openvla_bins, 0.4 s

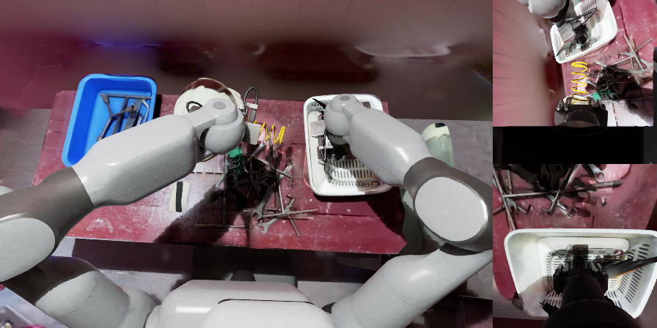R 295 -38 996, 20 26 94, -5 -96 28, 45. L -9 -102 834, 18 -13 98, -19 97 16, 50. Camera 972, 0 -27 -96

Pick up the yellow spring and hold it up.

128 128 128 128 128 128 132 134 125 128 128 128 128 27
